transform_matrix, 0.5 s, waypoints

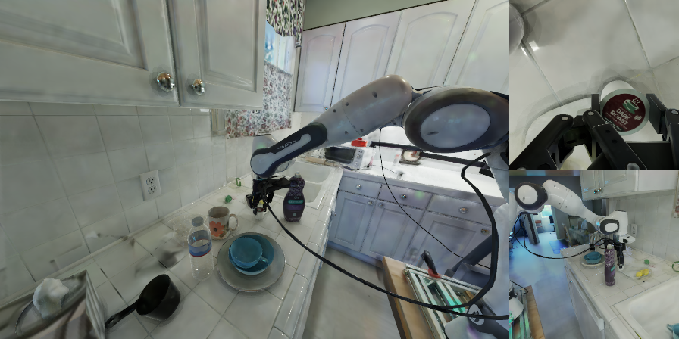R 673 -141 42, -1 0 -100, 54 84 0, 49. Camera 433 445 471, 40 -85 -34, -90 -43 3
matrix: -0.841 0.542 -0.006 0.673 0.542 0.841 0.001 -0.141 0.006 -0.003 -1.000 0.042; gripper: 0.049

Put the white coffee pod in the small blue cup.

matrix: -0.842 0.540 -0.003 0.654 0.540 0.842 -0.005 -0.111 0.000 -0.006 -1.000 0.106; gripper: 0.009
